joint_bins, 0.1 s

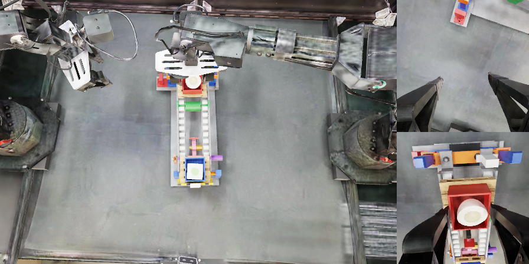R joints -11 25 -19 -6 82 75, 117 7 146, 12 1 -99, 6 -100 0, 48. L joints 24 -29 44 2 51 -3, 118 213 174, 16 -38 -91, -91 -42 1, 61. Camera -209 -11 784, 29 0 -96, 3 -100 1

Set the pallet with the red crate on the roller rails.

128 128 128 128 128 128 10 128 128 128 128 128 128 216
